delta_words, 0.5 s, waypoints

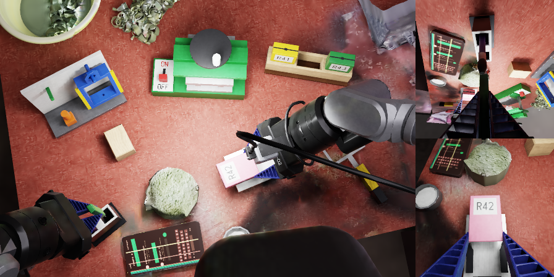R 93 1067 199, -61 75 -25, -38 0 92, 54. L -209 964 86, 34 90 26, -60 0 80, 16. Camera 1120, 0 97 23, 100 0 0

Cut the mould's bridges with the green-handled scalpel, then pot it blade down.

R left 2 down 13 away 1 tipaway 0 open 14 L right 1 down 53 away 1 tipnear 3 tipleft 2 close 16
